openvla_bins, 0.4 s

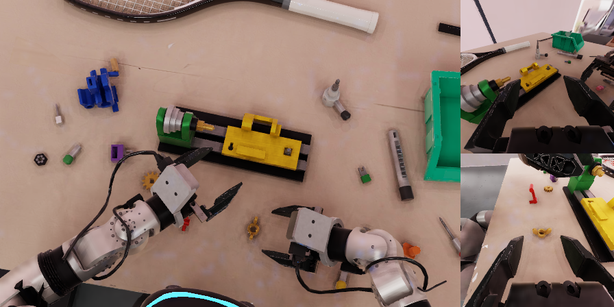R 68 124 895, -83 -8 56, 27 -92 27, 60. L -14 24 863, 77 -53 35, 62 75 -23, 68. Camera 936, 0 -28 -96

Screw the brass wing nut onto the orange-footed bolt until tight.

116 128 138 133 126 129 188 128 128 128 128 128 128 213
